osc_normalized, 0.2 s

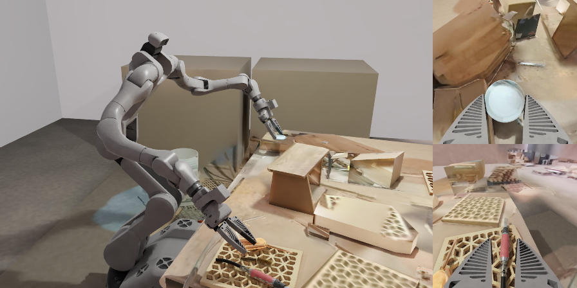R 527 -708 129, 76 -36 -54, -42 -91 0, 51. L 588 446 129, 54 -23 -81, -39 -92 0, 81. Base. Camera 617 -1764 867, -17 92 -34, 98 18 0

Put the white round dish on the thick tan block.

[0.000, 0.000, 0.000, 0.000, 0.000, 0.000, 0.13, -0.085, 0.654, 0.001, 0.001, 0.013, 0.369, -0.27, 0.000, 0.000, 0.002]
